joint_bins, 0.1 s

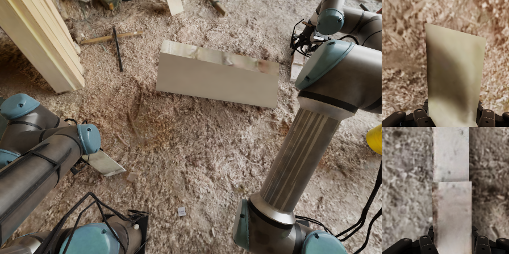R joints 68 -34 53 -109 -90 -9, 808 -460 17, -1 1 -100, 23 97 1, 50. L joints 100 -93 140 -126 -101 135, 277 410 36, -15 -21 -97, 83 -56 0, 61. Camera 95 31 764, 39 2 -92, 3 -100 -1

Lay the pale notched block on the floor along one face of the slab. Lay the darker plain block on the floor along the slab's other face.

128 127 127 130 128 128 28 128 125 126 133 128 128 61
